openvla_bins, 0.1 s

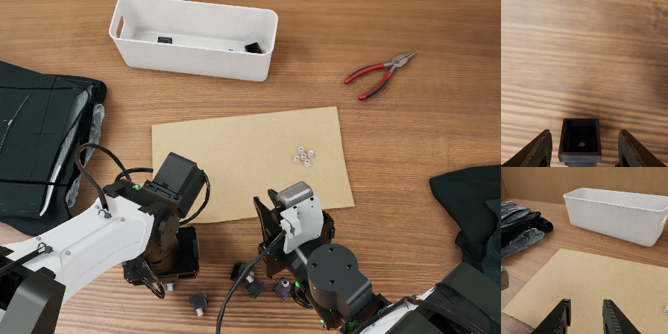R 22 48 834, -49 -68 54, 87 -41 27, 24. L -122 154 904, 2 42 91, 99 -12 3, 44. Camera 910, -2 -42 -91

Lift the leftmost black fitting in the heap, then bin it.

128 128 128 128 128 128 64 128 128 128 128 128 128 122
